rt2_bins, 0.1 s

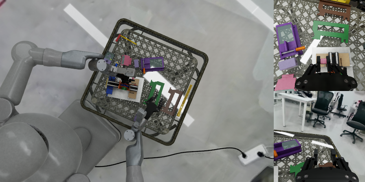R 561 -211 177, 99 14 -4, 14 -96 24, 31. L 543 -25 141, 38 -59 -71, -83 -55 1, 14. Camera 414 -191 1491, 7 7 -99, 71 -70 0

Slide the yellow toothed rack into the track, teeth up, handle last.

0 132 121 124 134 131 116 142 128 128 128 128 128 128 255
